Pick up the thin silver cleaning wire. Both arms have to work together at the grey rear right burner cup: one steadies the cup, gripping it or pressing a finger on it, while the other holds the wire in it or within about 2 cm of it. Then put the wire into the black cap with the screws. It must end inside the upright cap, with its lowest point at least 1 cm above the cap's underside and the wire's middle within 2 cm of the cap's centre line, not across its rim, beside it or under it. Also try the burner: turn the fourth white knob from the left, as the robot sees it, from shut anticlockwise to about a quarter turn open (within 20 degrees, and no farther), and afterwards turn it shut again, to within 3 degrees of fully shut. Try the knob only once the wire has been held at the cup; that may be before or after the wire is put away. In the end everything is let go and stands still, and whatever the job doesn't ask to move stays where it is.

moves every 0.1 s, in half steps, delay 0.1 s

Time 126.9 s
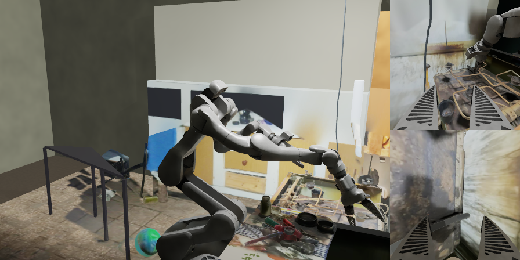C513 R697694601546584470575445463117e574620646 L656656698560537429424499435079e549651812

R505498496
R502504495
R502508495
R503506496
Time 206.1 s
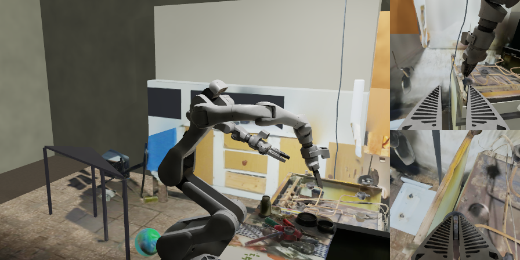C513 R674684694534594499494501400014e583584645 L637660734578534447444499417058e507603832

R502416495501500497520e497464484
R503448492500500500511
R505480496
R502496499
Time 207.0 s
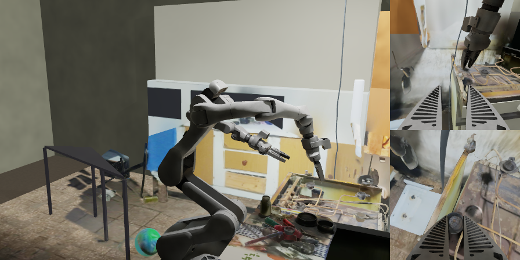C513 R674674693534594499494501400032e582579642 L637660734578534447444499417058e507603832

hold
R489460477500502500520
R478422453500502500520
R481430436497496484512
R481458433493492468500
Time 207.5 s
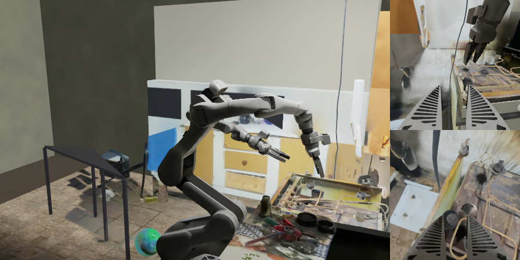C513 R670664686537593498495500400052e577573633 L637660734578534447444499417058e507603832

R477476433495492462500
R474482432497492461500e417468396
R472486432495492462500e412478409
R476476436495490462500
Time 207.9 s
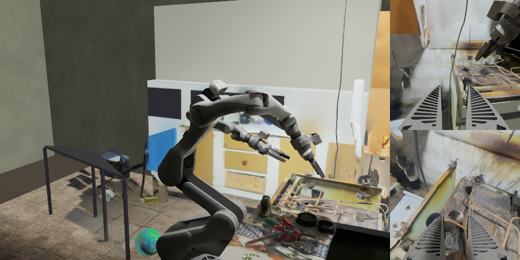C513 R666661674558581497501496400052e564568614 L637660734578534447444499417058e507603832

R473480440497490461500
R469486440498490463500
R461490446499494465500
R457490447499496465500
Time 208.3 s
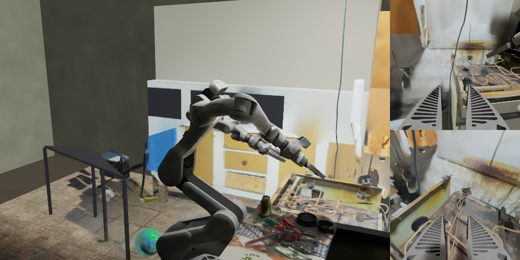C513 R660658661578562499507490401052e546572599 L637660734578534447444499417058e507603832

R447496454501504471500
R439498456503514479500
R451502472505512487500
R449504478505512487500
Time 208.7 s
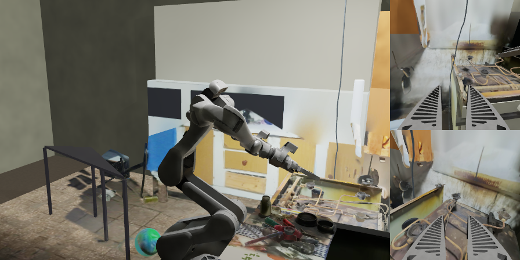C513 R650656652589545496502488401052e528583592 L637660734578534447444499417058e507603832

R439502474503514483500
R447508481504512489500
R427540459504518494500e356630527
R414544464503518492500
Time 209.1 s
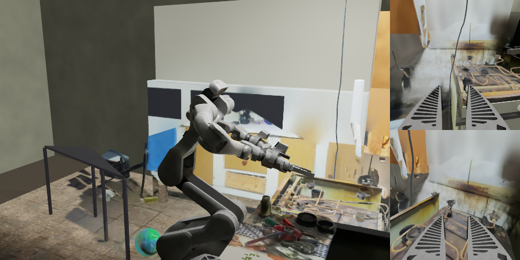C513 R644650648594532491494490401052e511599592 L637660734578534447444499417058e507603832

R417550471503516496500e382574536
R415550474505516496500e390554539
R407548478505516491500
R416548482504514494500e401536543
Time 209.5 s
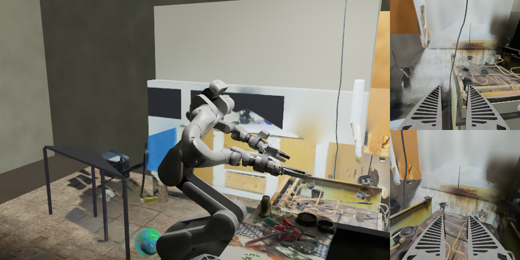C513 R631650641596521482483492402052e490614599 L637660734578534447444499417058e507603832

R414546483505514493500e399542553
R405544481506516488500e387542565
R407544482506516490500e393534564
R396548481507518488500e381536581
